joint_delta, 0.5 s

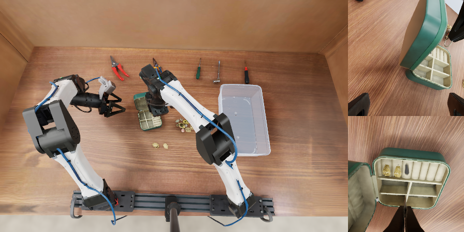R joints 40 135 123 -69 -12 108, 357 94 88, -3 26 -97, -93 -37 -7, 3. L joints 19 125 89 -69 55 76, 383 240 88, 13 -83 -54, -79 -42 44, 75. Camera 31 -4 857, 37 1 -93, 3 -100 0

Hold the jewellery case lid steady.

R495534511494490520497 L463505516555553499503
